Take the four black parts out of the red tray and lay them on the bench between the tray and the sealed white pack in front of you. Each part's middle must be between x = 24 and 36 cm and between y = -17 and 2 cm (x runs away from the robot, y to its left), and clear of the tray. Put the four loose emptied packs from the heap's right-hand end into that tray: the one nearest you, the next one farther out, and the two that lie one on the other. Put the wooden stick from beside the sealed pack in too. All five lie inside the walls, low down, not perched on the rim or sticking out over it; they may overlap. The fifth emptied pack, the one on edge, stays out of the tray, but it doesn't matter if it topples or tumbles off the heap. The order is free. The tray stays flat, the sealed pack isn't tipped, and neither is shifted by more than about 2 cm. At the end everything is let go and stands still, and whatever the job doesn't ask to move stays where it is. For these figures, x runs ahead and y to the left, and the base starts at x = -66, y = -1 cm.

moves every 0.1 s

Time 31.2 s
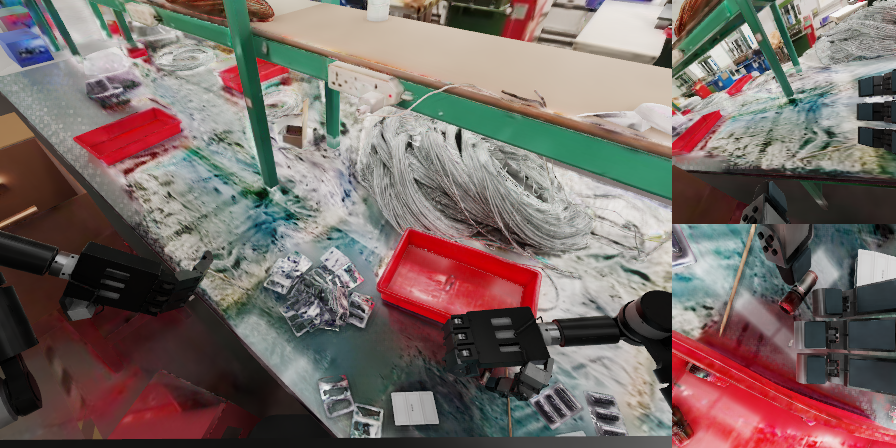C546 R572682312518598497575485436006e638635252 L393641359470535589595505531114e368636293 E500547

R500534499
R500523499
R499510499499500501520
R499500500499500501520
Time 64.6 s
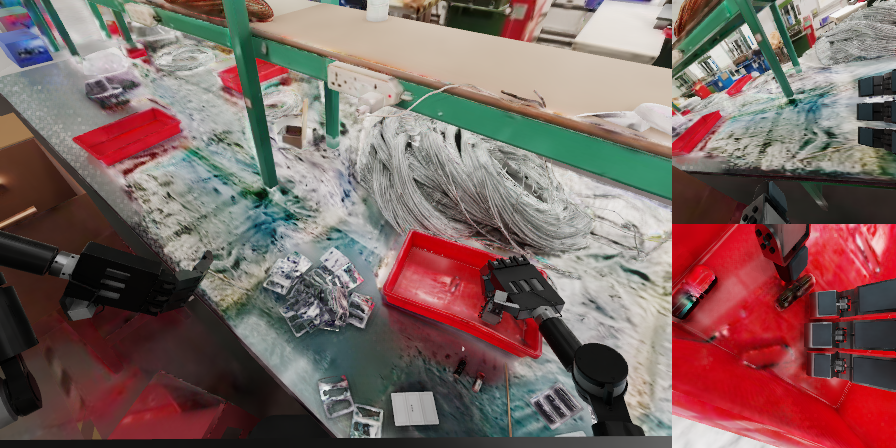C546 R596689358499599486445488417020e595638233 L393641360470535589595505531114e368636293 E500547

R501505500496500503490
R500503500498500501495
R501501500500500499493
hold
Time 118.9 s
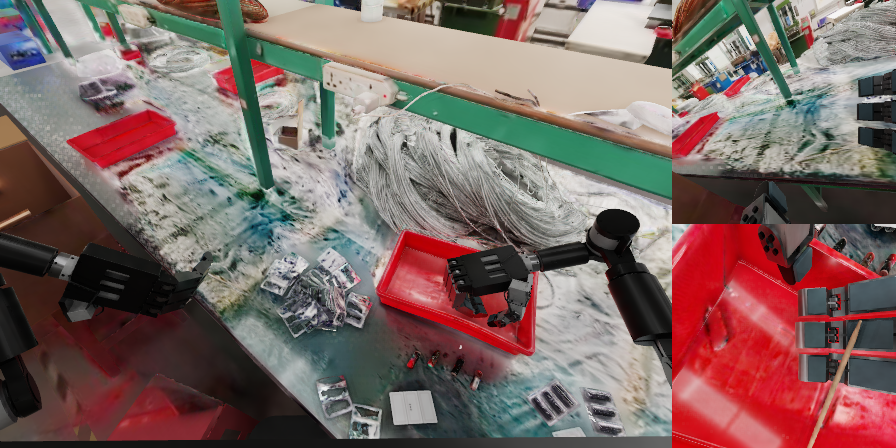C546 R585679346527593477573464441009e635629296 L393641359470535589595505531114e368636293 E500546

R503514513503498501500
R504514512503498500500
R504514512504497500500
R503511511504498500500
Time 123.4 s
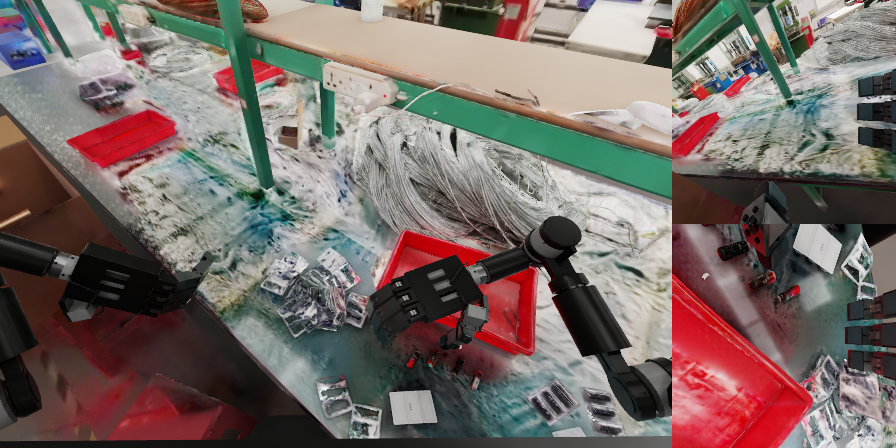C546 R541667330507600504595495468101e615636293 L393641359470535589595505531114e368636293 E500547

R439499474503487500500
R439499474503486500494
R439499474503486500494
R440499474503487499500
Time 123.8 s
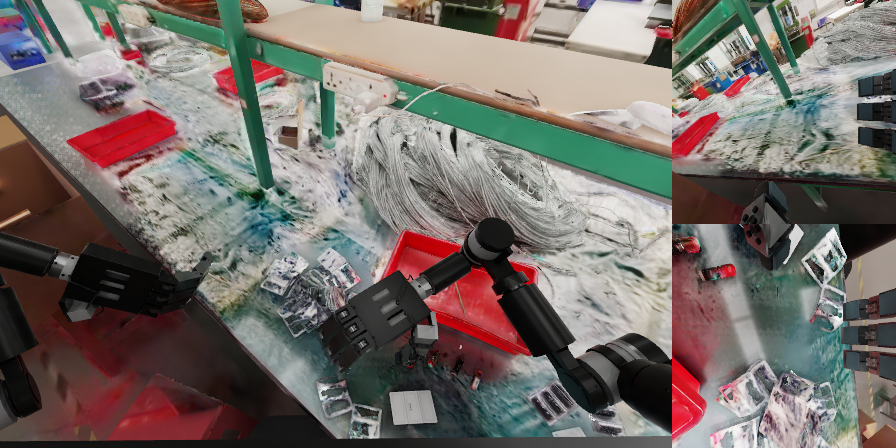C546 R515667319506599510599495488095e596635297 L393641359470535589595505531114e368636293 E500547

R443500475503487499500
R455508480503490500495
R466516485502493500495
R481519492501496500500
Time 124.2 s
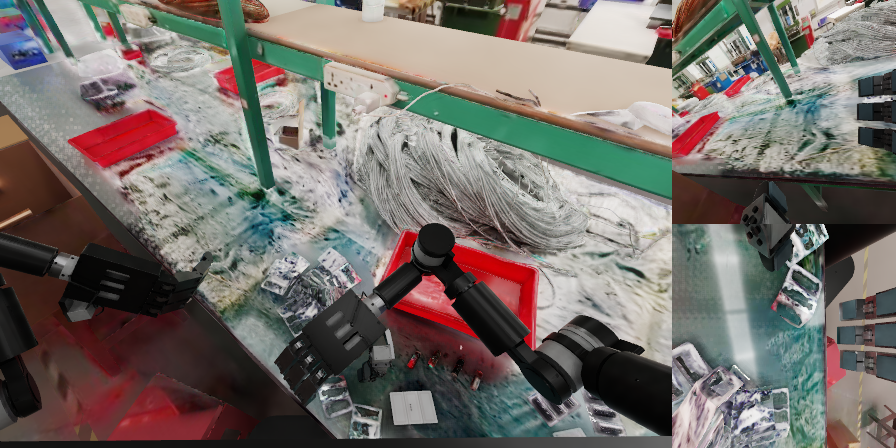C546 R498672311505599514600495501089e582632299 L393641359470535589595505531114e368636293 E500547

R493519496
R499511499
R500503499
hold
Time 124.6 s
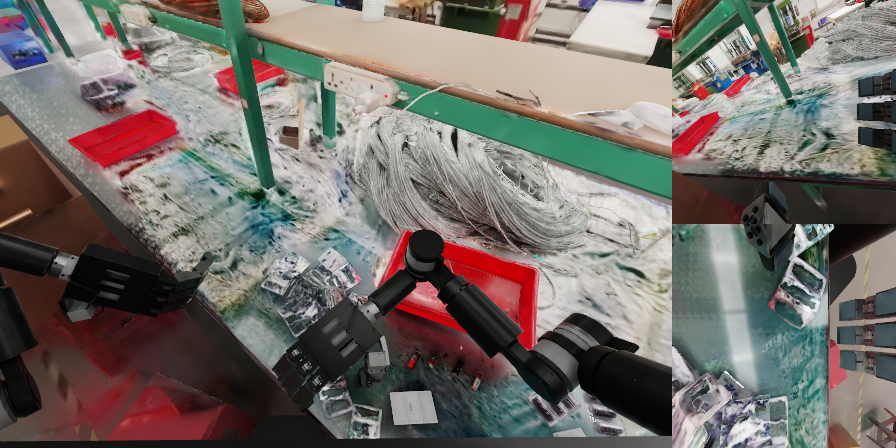C546 R497676311505599514600495501089e581631298 L393641359470535589595505531114e368636293 E500547

hold
R501505502500503500500
R501511502500506500500
R501517501500505500500
R501521501500503500500
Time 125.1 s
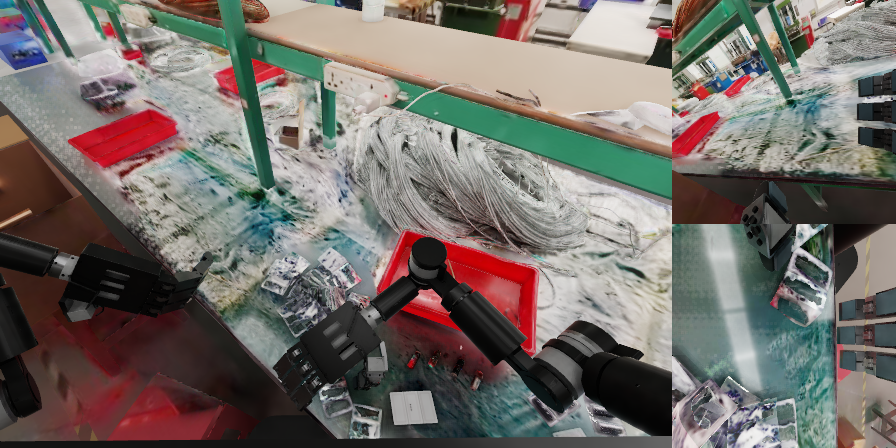C546 R497681312505599515600496495089e582633296 L393641359470535589595505531114e368636293 E500547

R500518500
R500515499
R500507500
hold
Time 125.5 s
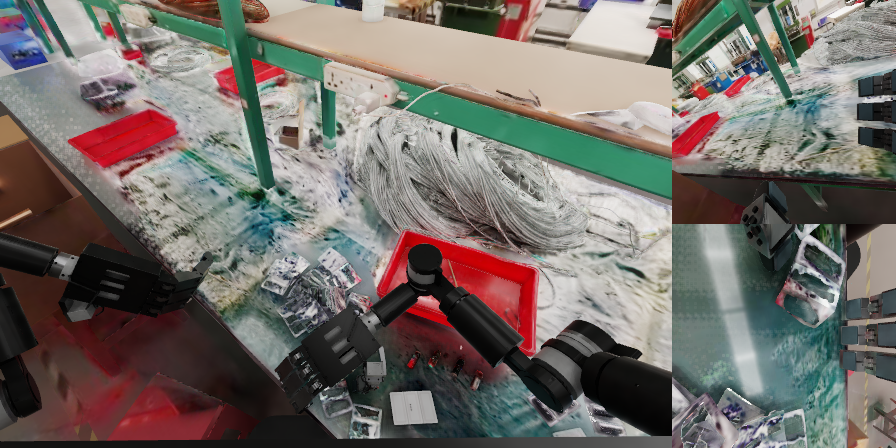C546 R496686312505599514600496494088e582633296 L393641359470535589595505531114e368636293 E500547

hold
hold
R501502500498500503488
R501503499497500507488
R501502500497500507491
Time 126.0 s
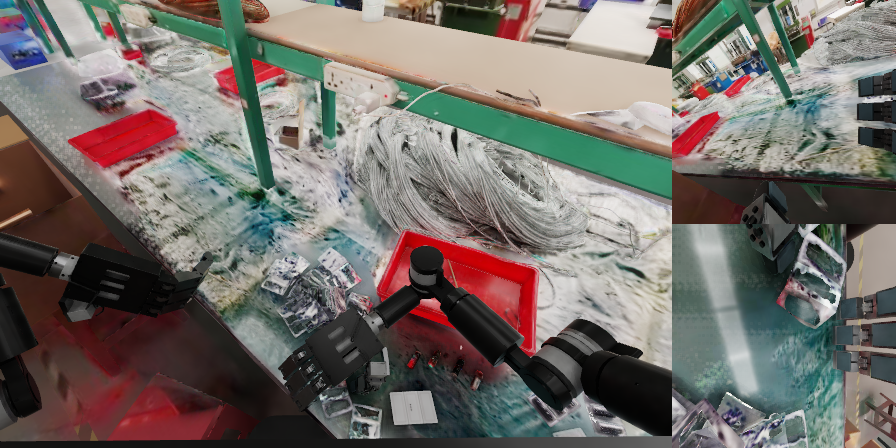C546 R497687311499599511600502495070e582632297 L393641359470535589595505531114e368636293 E500547

R501500500497500506488
R500500500499500503493
R499501500500500501491
R500502500500500500494
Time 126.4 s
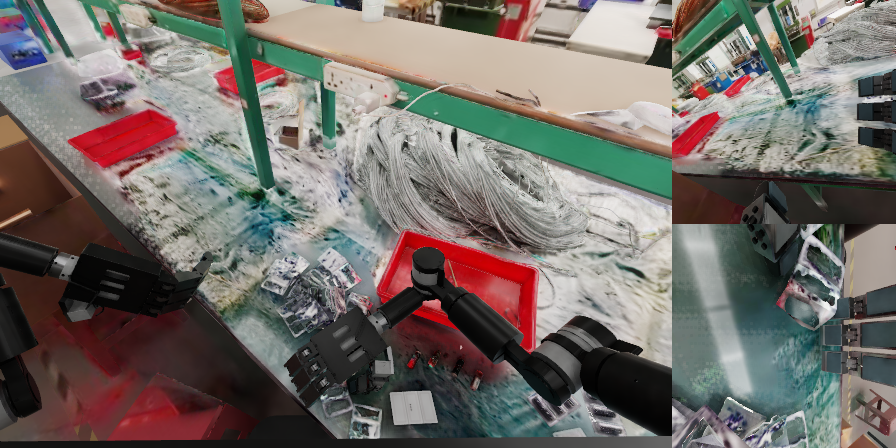C546 R497687311495599509600506495053e582632298 L393641359470535589595505531114e368636293 E500547

R500501501501500500492
hold
hold
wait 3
R500492500
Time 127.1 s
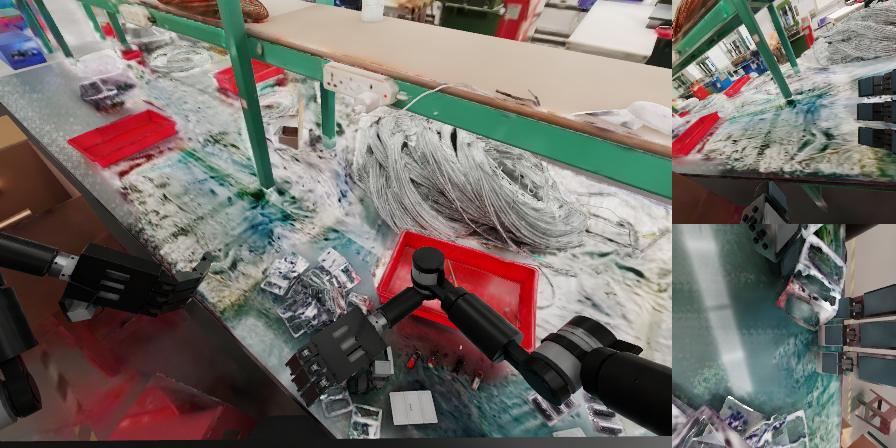C546 R497687311495599509600505495048e582632298 L393641359470535589595505531114e368636293 E500547

R500483501
R500473500
R500464500
R499463501
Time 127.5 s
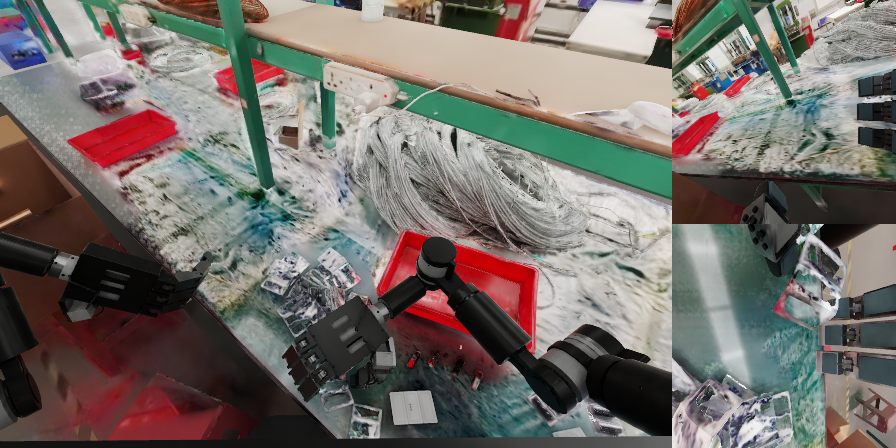C546 R497674311495599509600505495048e584633296 L393641359470535589595505531114e368636293 E500547

R500466501
R500474500
R500482500
R500492500
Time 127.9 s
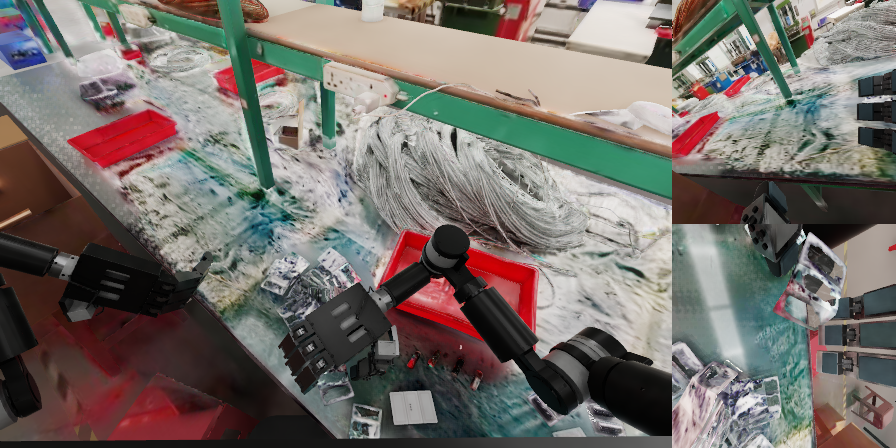C546 R497664311495599510600506494048e584634296 L393641359470535589595505531114e368636293 E500547

hold
hold
hold
R511500506500503500500
R521500511500506500500
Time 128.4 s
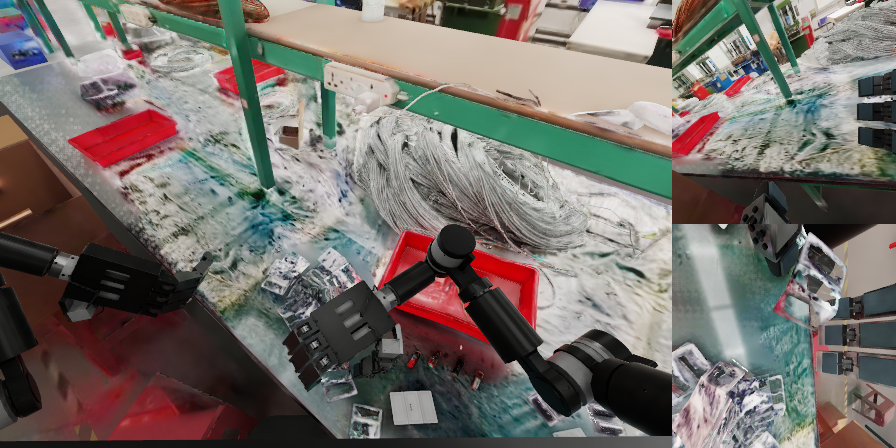C546 R500664313495599510600505492048e587635295 L393641359470535589595505531114e368636293 E500547

R531500516500509500500
R538500518500510500500
R546501523500513500500
R553502527500515500500
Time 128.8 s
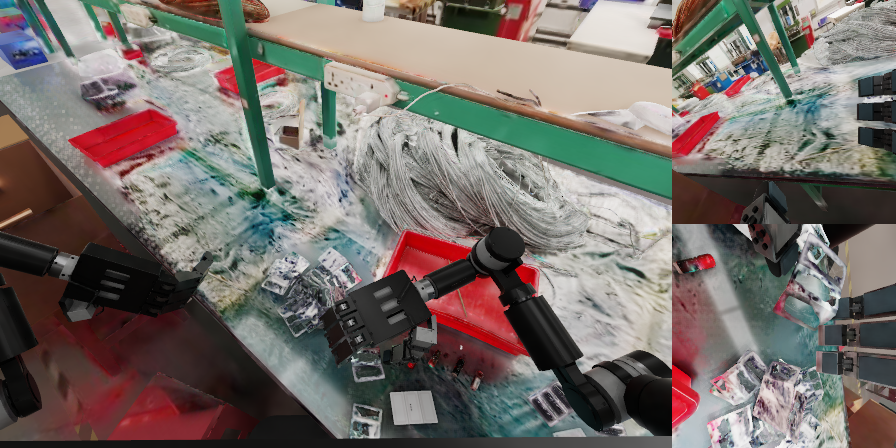C546 R517664322497599510597506475048e601638290 L393641359470535589595505531114e368636293 E500547

R555500528500516500500
R555501527499516499500
R556501527500515499500
R555501527500515500500
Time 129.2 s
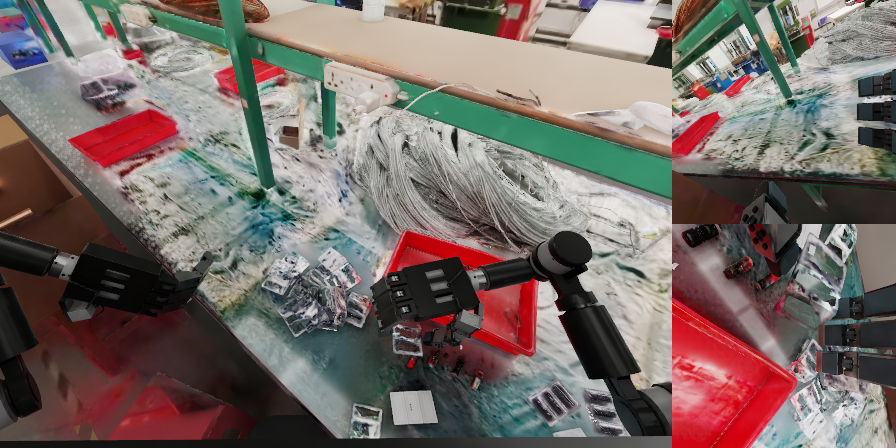C546 R540664334500599510588505453048e618639284 L393641359470535589595505531114e368636293 E500547

R555501527500516500500
R555501526500516500500
R555501526500515500500
R555500527500515499500
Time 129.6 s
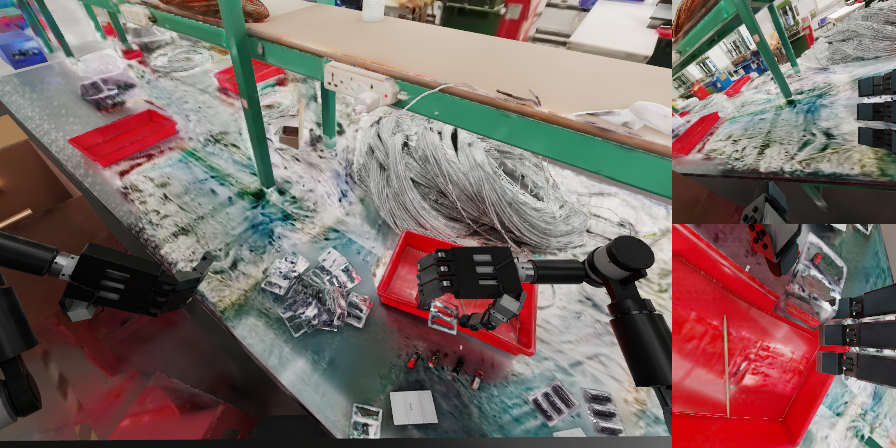C546 R564664345502599511575506434048e631637278 L393641359470535589595505531114e368636293 E500547

R554500527500516500500
R554500526500516500500
R549503524500514500500
R544507522500512500500
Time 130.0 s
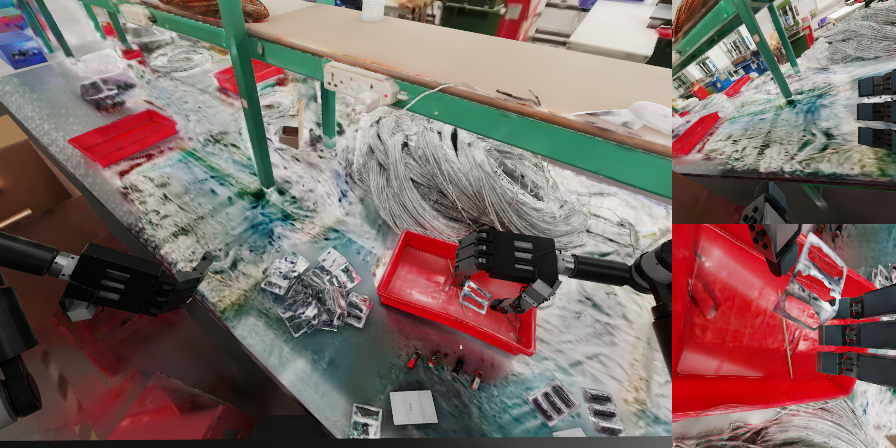C546 R586665356504599510558506419048e639634275 L393641359470535589595505531114e368636293 E500547

R531518515499509500500
R520529509500506500500
R510537504
R502540501
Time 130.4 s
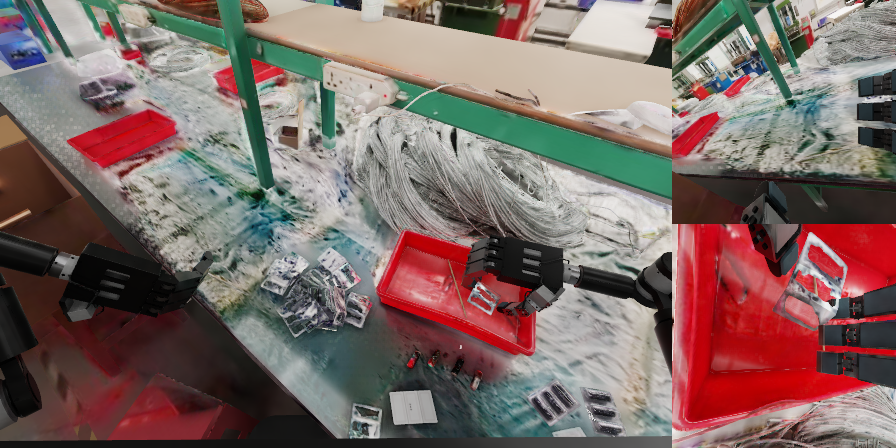C546 R594678360505599510551507414048e640633276 L393641359470535589595505531114e368636293 E500547

R499531499
R499522499
R500508500499500500516
R499496500499500500516
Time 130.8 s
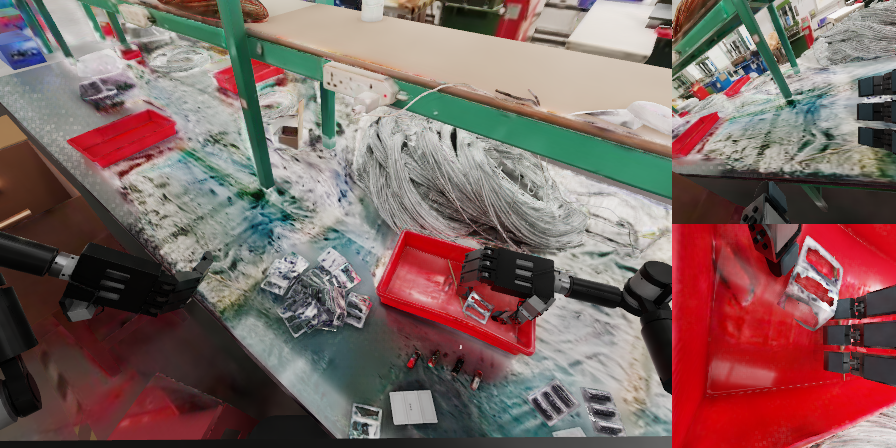C546 R594685360505599509551505414062e637634278 L393641359470535589595505531114e368636293 E500547

R500495500500500500521
R500496500500500500517
R500497500
hold
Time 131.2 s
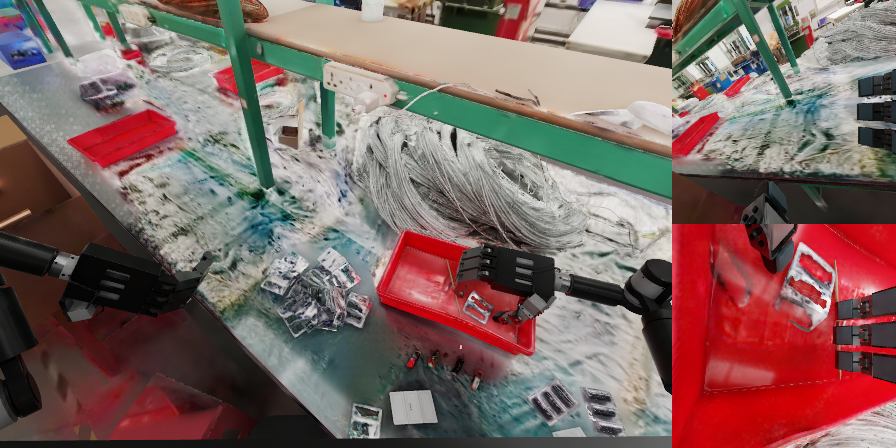C546 R593684360505600509552505415080e638634278 L393641359470535589595505531114e368636293 E500547

hold
hold
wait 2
R500489500
R500478500
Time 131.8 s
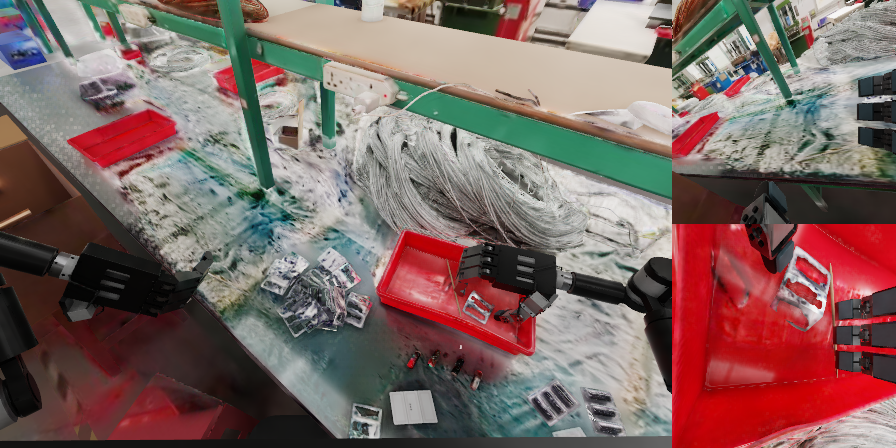C546 R593680360505600508552505415081e638634277 L393641359470535589595505531114e368636293 E500547

R495468497501499500500
R490463492501498499500
R478474482501496498500
R467485472500493498500
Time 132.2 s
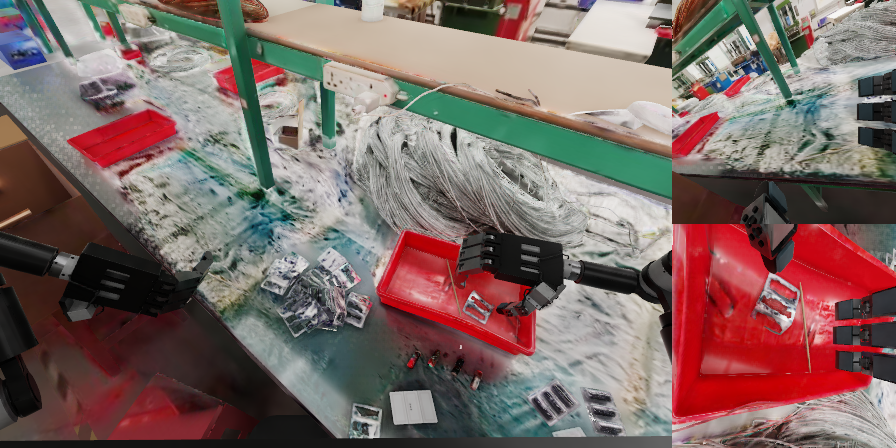C546 R587668355506599509555505417081e640634271 L393641359470535589595505531114e368636293 E500547

R458494464500492499500
R453499460500491498500
R451500458499490498500
R451501459499491498500
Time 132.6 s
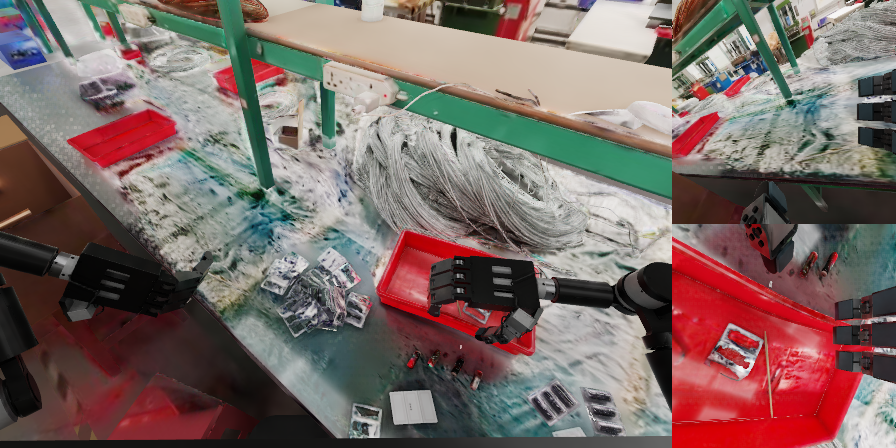C546 R567667337507599509566502425081e635637263 L393641359470535589595505531114e368636293 E500547

R450501458499491498505
R450500458500491498505
R450499458500491498500
R450500458500490498500
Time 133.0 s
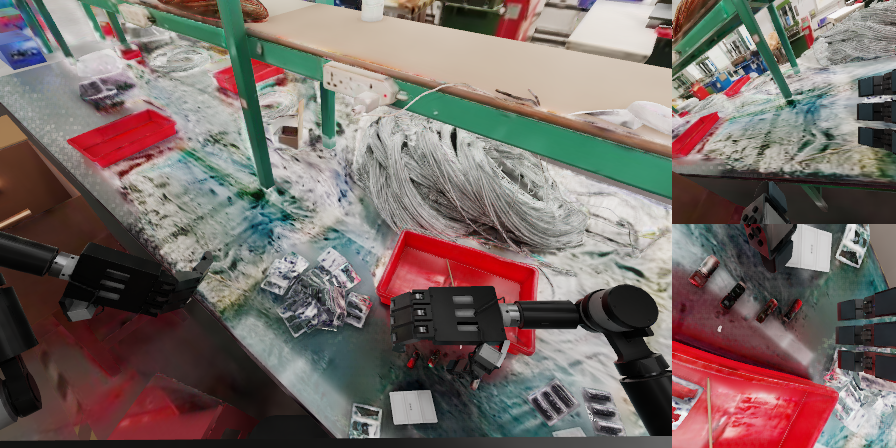C546 R545667319509599509576499435085e628640257 L393641359470535589595505531114e368636293 E500547

R450500459500490498500
R450499459500491499500
R451500459500491498500
R452500460499491498500
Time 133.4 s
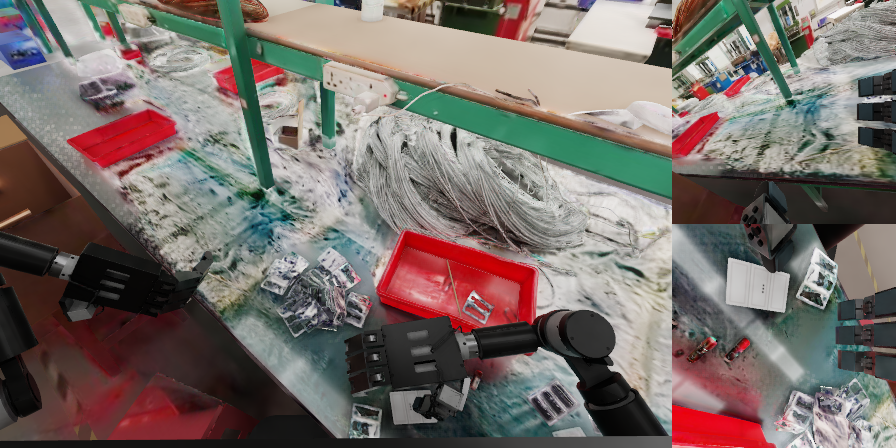C546 R524668301511599509584496446085e617643254 L393641359470535589595505531114e368636293 E500547

R462509468500493499500
R471517476500495499500
R484520487499497499500
R494521495
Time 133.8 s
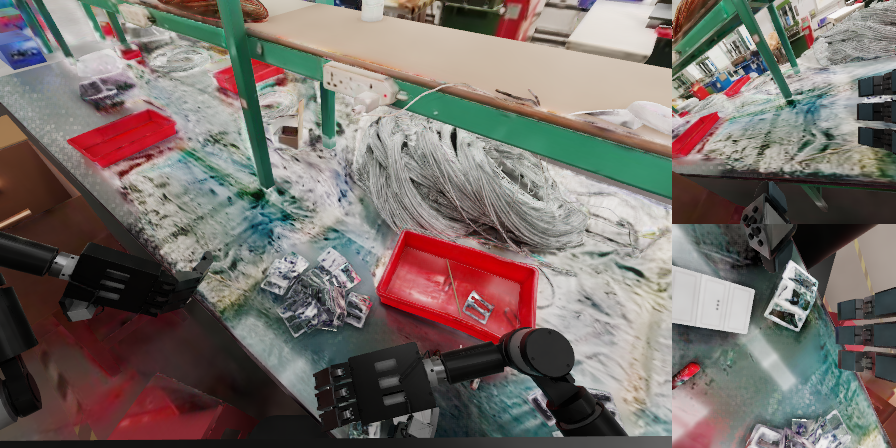C546 R514674292511599510588495452085e610644252 L393641359470535589595505531114e368636293 E500547

R498511499
hold
hold
hold
R500506499500497500500
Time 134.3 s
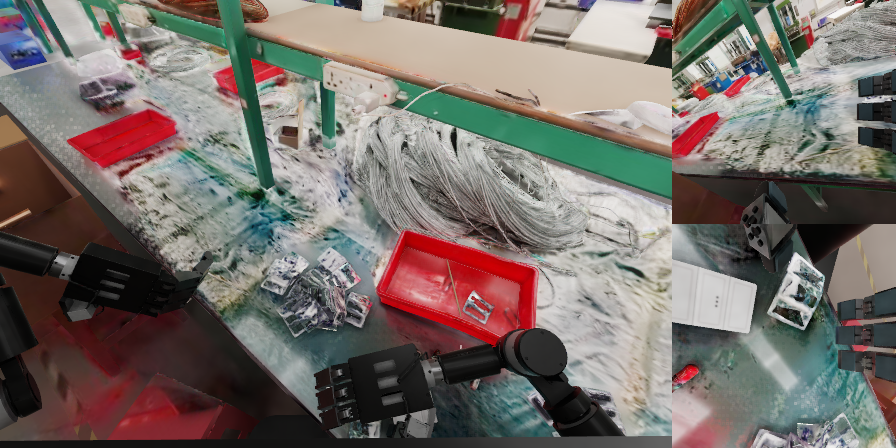C546 R513677292511599510588495453085e610644252 L393641359470535589595505531114e368636293 E500547

R500512498500494500500
R500516499500495500500
R500520500
R500518499
